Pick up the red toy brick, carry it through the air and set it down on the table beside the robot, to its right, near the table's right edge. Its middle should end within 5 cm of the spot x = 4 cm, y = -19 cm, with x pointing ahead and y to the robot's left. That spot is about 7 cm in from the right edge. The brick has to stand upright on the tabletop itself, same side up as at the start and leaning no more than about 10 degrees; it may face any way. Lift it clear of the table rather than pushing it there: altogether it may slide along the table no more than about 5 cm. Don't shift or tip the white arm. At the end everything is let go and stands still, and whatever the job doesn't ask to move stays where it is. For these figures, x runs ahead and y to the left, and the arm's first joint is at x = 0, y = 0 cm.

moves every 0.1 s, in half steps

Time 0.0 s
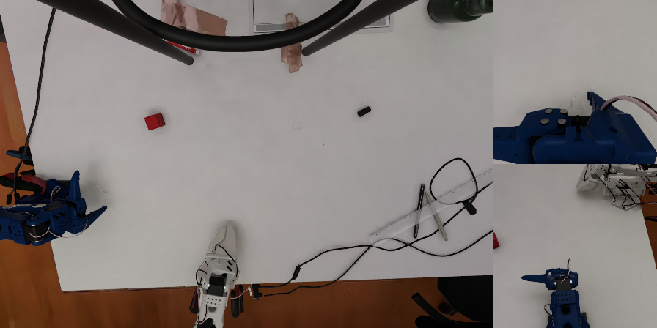C605 R417678179546589501491506401114

R512490517503490501500
R522482533504482505500
R531478542504478507489
R536480549504478507489
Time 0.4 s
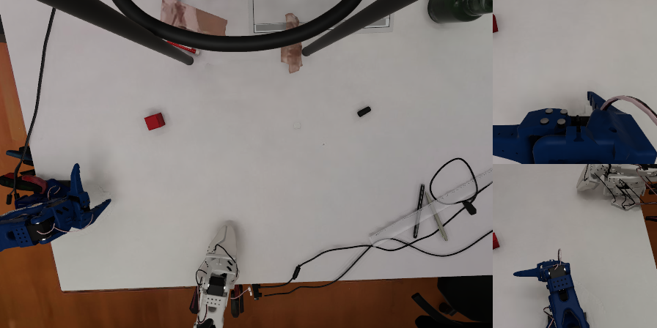C605 R421675186541591509506507400108

R537484553504480507479
R540486556504484507485
R540490556503486508476
R540494556502488506483
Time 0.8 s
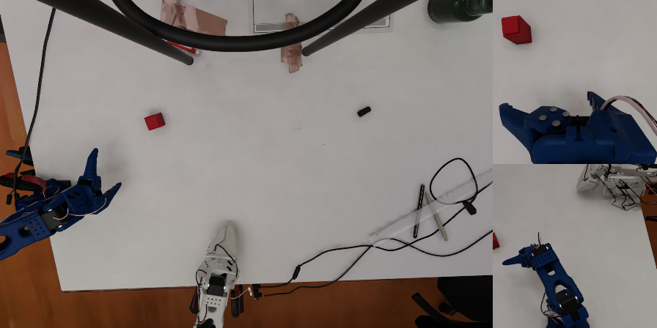C605 R429672198535592516519509402082

R543496557502490506477
R543498557502492506485
R543500557502494506483
R540504556500496506490
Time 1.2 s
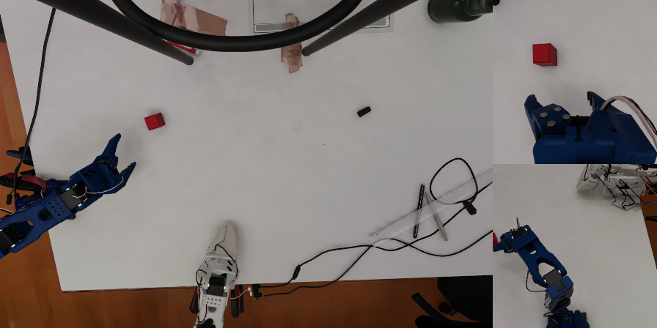C605 R439670210532593519526511404059

R522506533499498504494
R520506527499500504500
R524508534498500507500
R522510535498500507500
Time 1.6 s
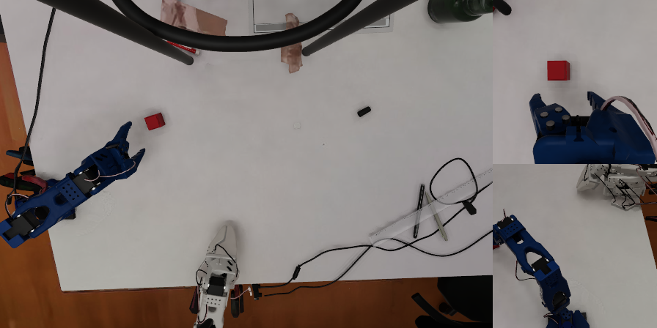C605 R443671216529594519527511404056

R513506519
R511508515
R512510517
R510510518499500504500
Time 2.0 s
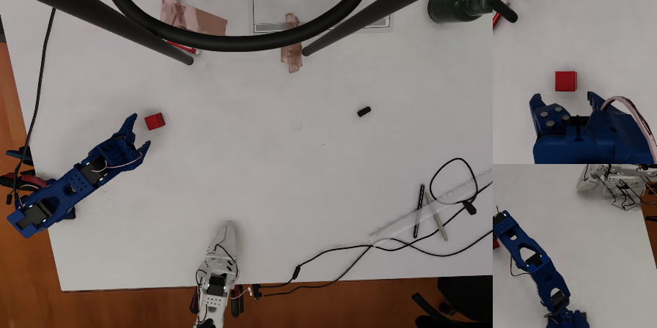C605 R447671221528594520528512405056

R507508514
R506510513
R506510511
R506510511
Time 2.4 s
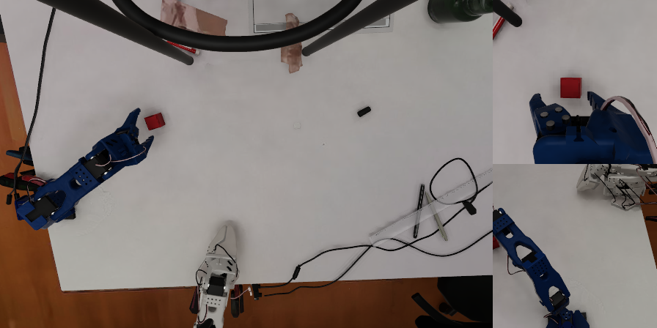C605 R449671223528594520529512405056

R508510510
R504508507
R499506503
R498508501
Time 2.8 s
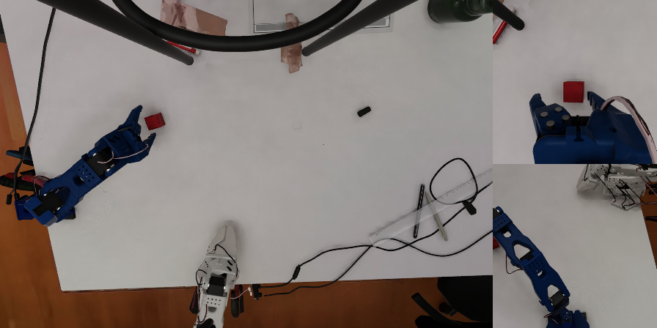C605 R450671225528594520529512405056

R498508501
R498508501
R497508499
R498504501
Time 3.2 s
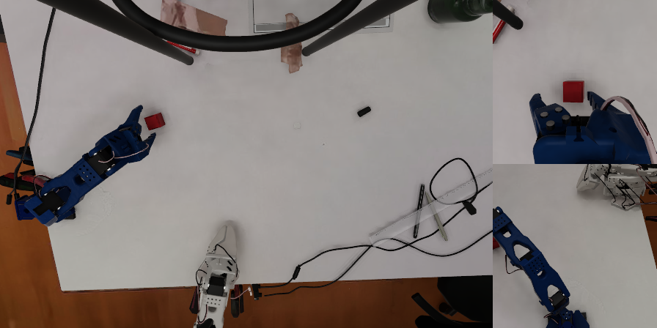C605 R450672225527594520528512405056

hold
hold
hold
hold
R502514499499502503500
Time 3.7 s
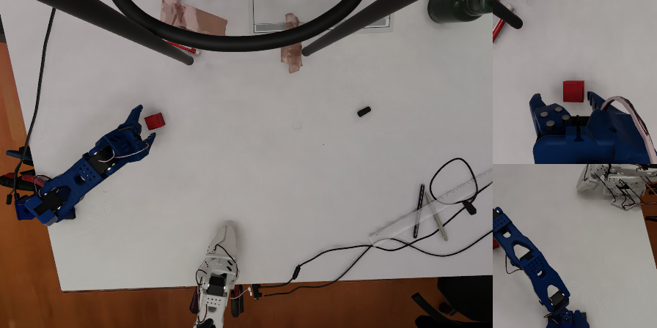C605 R449673225526595519527512405056

R502526499498504505500
R501538502496502506495
R502542506497498503495
R503536508499498503491
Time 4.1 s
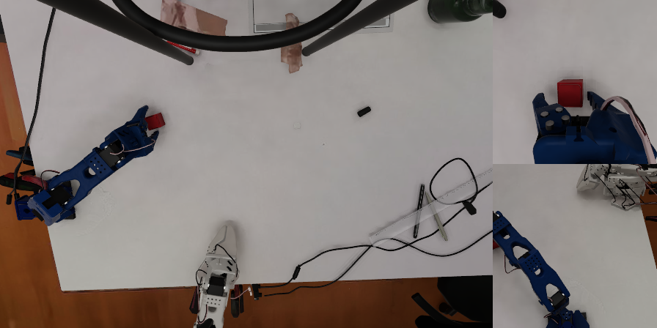C605 R449681225521597515526510404051

R501528508498498501494
R500512506500498500467
R501502504501500497470
R503498503501500497480
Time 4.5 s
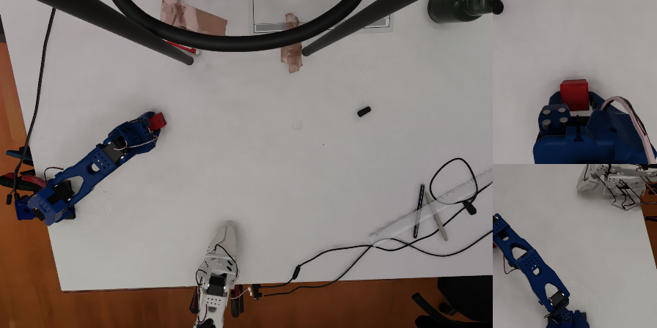C605 R449684226521596516527510404030

R501500502500500500487
R500500500500500500487
R500500500500500500487
R498484501501500497490
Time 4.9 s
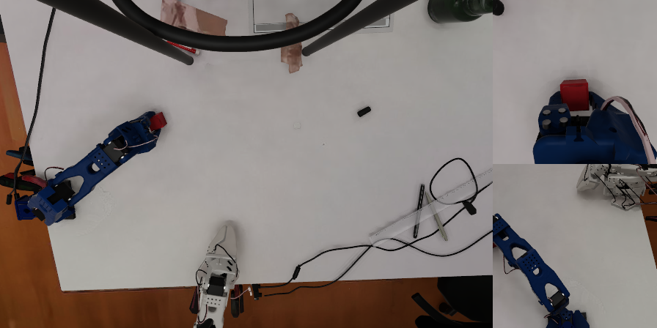C605 R449684226521596516527510404030

R497468499
R491456492
R488448489500500500490
R494466494
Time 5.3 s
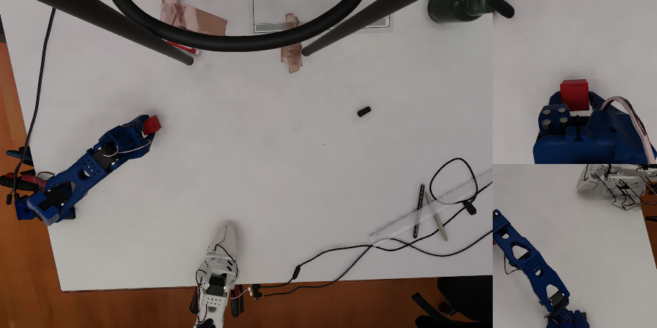C605 R448676225521596516527510404030

R497490497
R498494501
R502494499
R502492499
R500494500
R500496500
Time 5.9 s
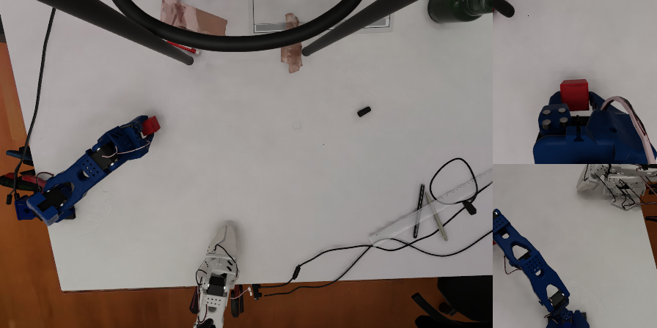C605 R447676224521596516527510404030

hold
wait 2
R495498480500504500490
R490496459498508501490
R488498445498510501490
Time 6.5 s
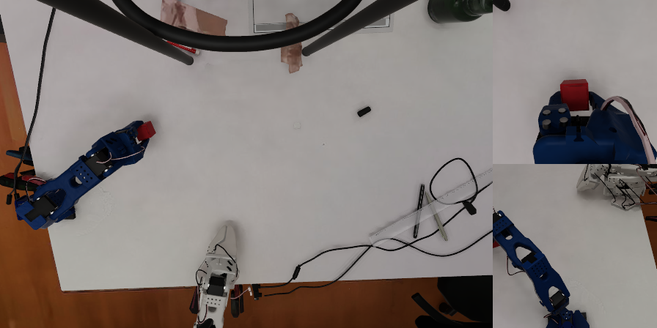C605 R445674220521597515524510403030

R490500434498516501490
R488498432499516498490
R484500427497518499490
R482502428498520501490
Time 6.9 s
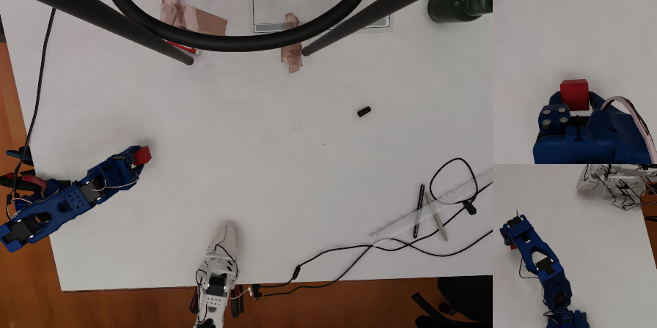C605 R441674206522597511512509401030

R482502428497520499490
R482502428497522499490
R479504431498524501490
R476504430497526499490
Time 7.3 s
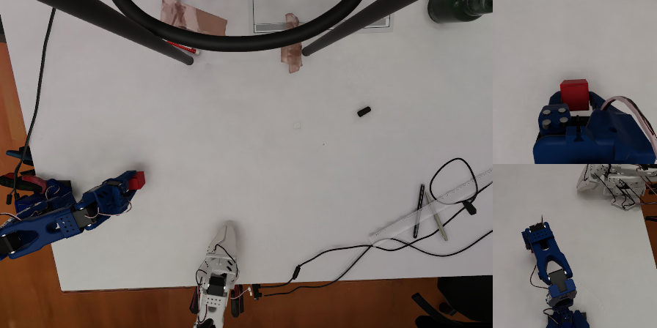C605 R437674192524597506496508400030

R479502431497526499490
R476502430498528501490
R472502431498530501490
R471502434498532501490
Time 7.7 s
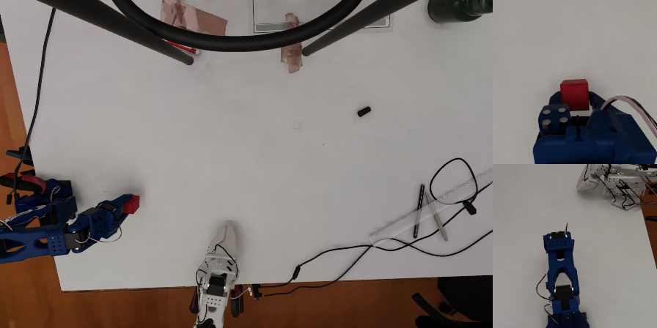C605 R433673178527596500475506403030

R469502434496534501490
R467504433497536503490
R465504434497538503490
R464502436497538503490
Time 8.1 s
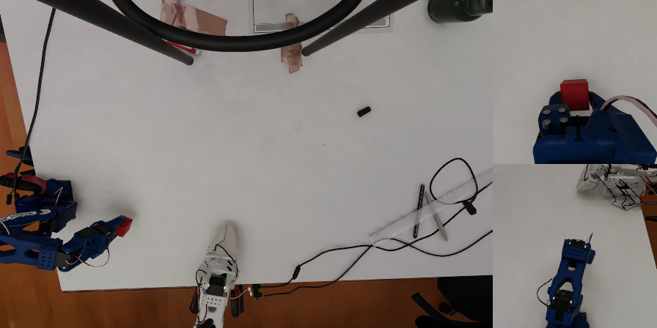C605 R426673164525596491451504413030

R464502436497538503490
R462502437499540503490
R460502438499540503490
R458500440499538503490
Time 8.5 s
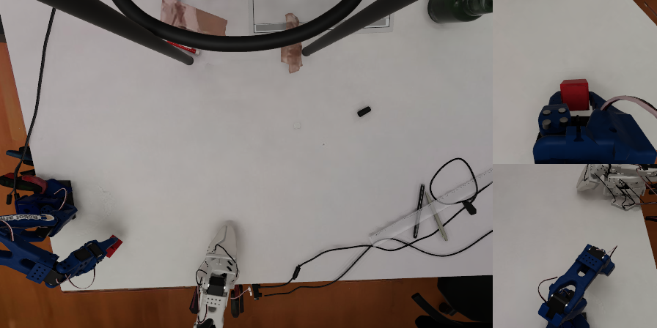C605 R419673152520597483430502428030

R457500441499538503490
R455502441499538504490
R453502442499536504490
R452504445499534503490
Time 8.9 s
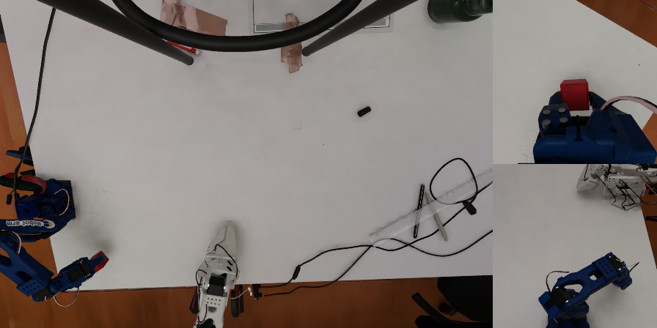C605 R408674140511597479412500452030

R450506447499532503490
R470504468499518503490
R475512475498514501490
R469522472499516503490
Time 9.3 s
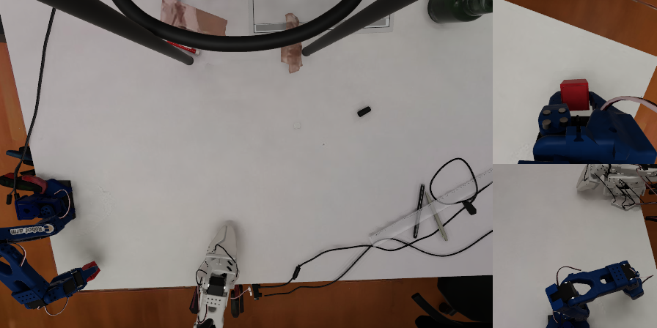C605 R402676133507597477406498465030

R468522475501518502490
R480514484501510502490
R488516489
R491522492500504500490
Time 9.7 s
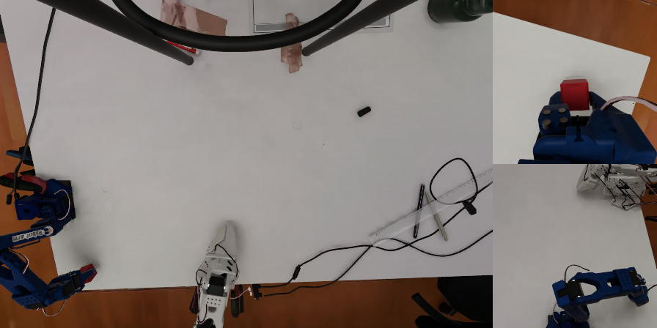C605 R399678130505597475404498471030

R490522497
R490520497
R491522499503504501490
R491520499
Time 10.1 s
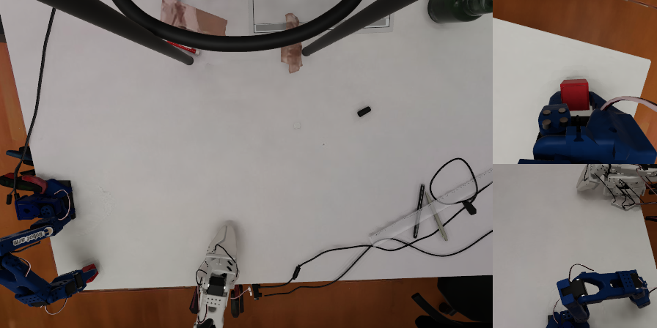C605 R399681129505596474404498472030

R492520501
R492518501504504501490
R492512501
R494506502
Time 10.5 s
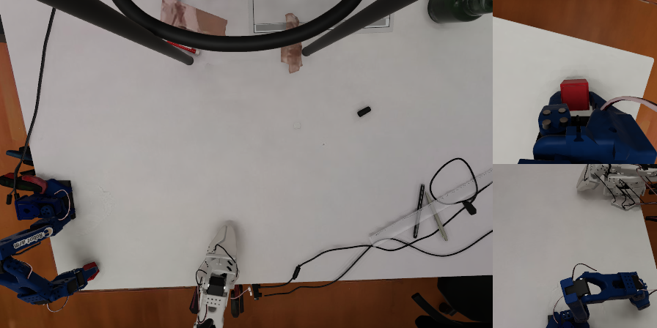C605 R398683129505597475404498473030

R494504500
R494506500
R494506500
R498504501
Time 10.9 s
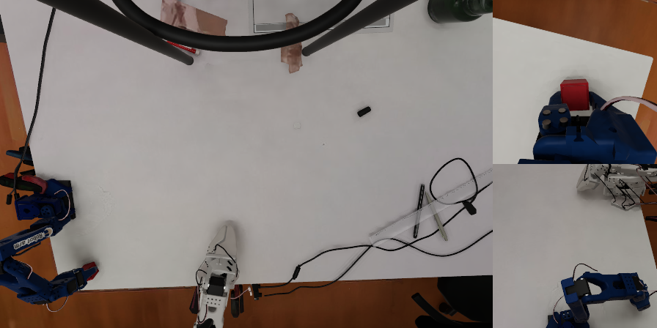C605 R398684128504597475404498474030

R498502501
hold
hold
hold
hold
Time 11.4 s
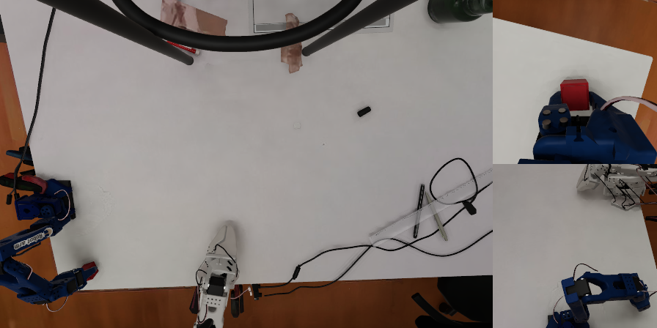C605 R397684128504597475404498474030

R498500501500502500520
R496500499500502500520
R496492499500502500521
R495482498500504500510
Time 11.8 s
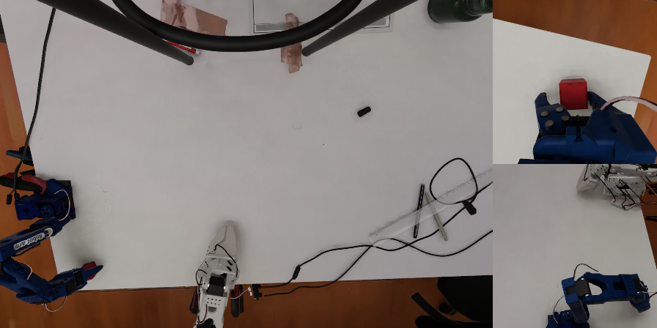C605 R396684129504597477403498475051

R497466497497502499505
R496452495
R499438492494502500500
R500432494
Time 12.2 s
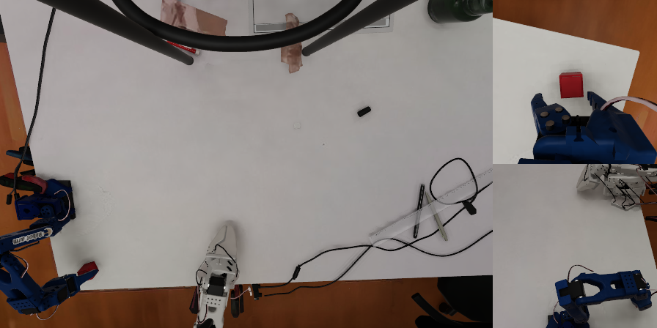C605 R396675130503598479403498476054

R500454494
R501482496
R500494500
R499494498
R499494498
R499494498
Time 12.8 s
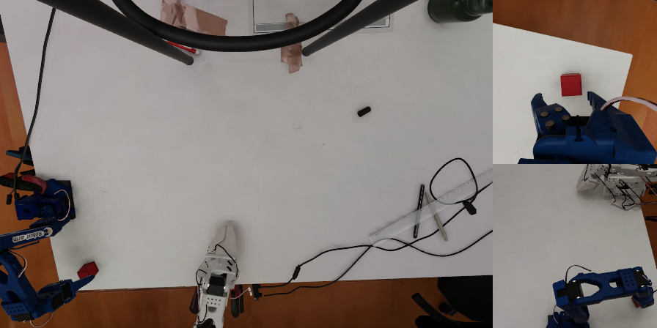C605 R396672129503597478403498476054

R500496500
hold
hold
hold
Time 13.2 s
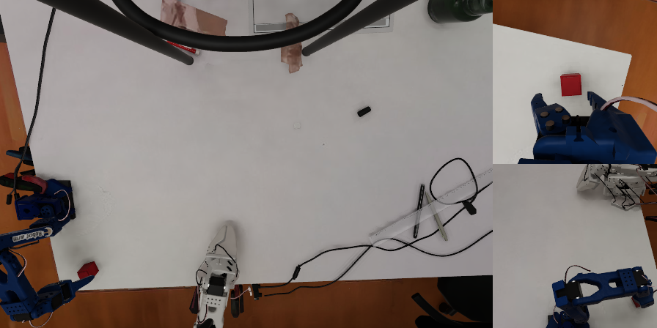C605 R396672129503597477403498476054

hold
hold
hold
hold
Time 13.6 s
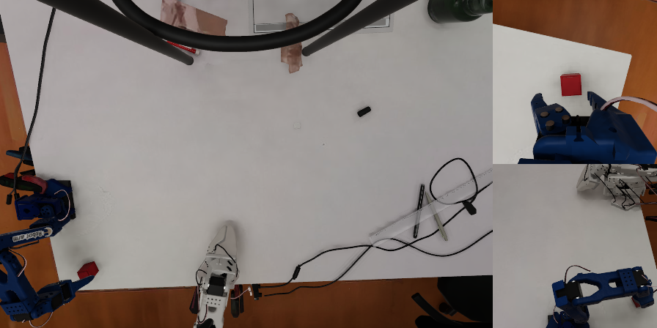C605 R396672129503597477403498476054

hold
hold
hold
hold
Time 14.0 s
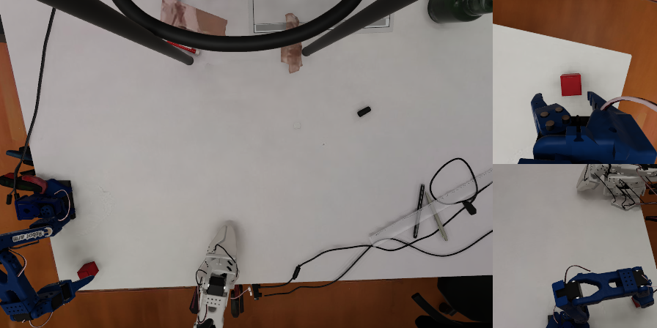C605 R396672129503597477403498476054

hold
hold
hold
hold
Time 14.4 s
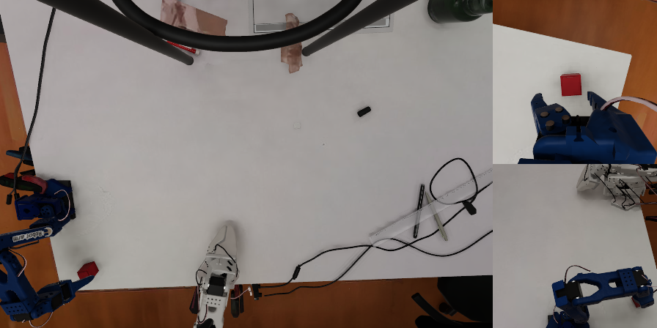C605 R396672129503597477403498476054

done
